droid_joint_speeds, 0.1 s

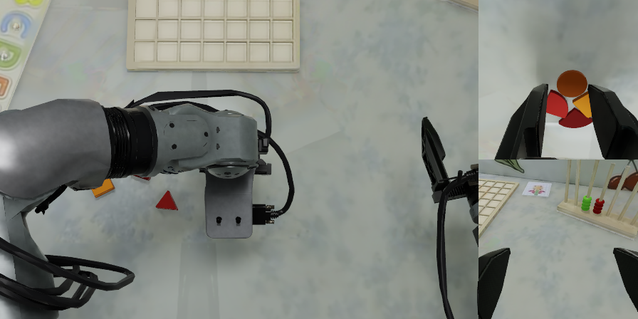R joints 5 -16 -24 -34 17 34 30, 275 -232 110, 93 19 -32, 20 -98 -1, 82. L joints -103 31 -114 1 6 -7 -53, 236 21 15, 2 1 -100, -2 100 1, 32. Camera 151 5 686, 13 1 -99, 3 -100 0

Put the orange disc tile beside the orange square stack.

[0.00, 0.00, 0.00, 0.00, 0.00, 0.00, 0.00, 0.00, -0.01, -0.01, 0.00, 0.01, 0.00, -0.01, 0.00, 0.63]
